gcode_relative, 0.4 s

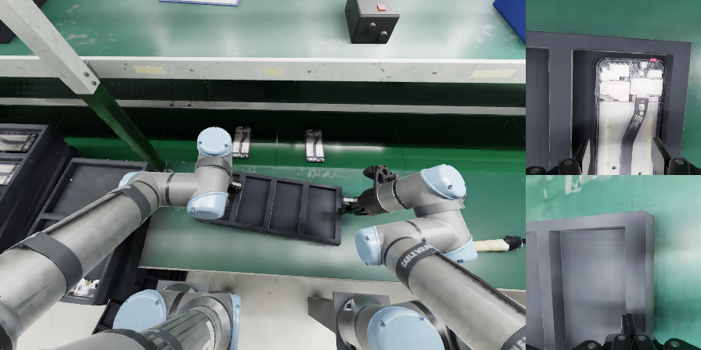R 316 -222 62, 6 43 -90, -11 -89 -44, 0. L 362 183 62, 1 16 -99, 7 99 16, 58. Camera 80 -2 762, 45 6 -89, 6 -100 -3

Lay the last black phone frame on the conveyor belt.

T1 G91 G1 X0.6 Y0.9 Z0.2 A-0.1 B0.1 C0.0 S0.0
T2 G91 G1 X0.4 Y0.1 Z0.2 A0.1 B-0.2 C0.5 S58.2
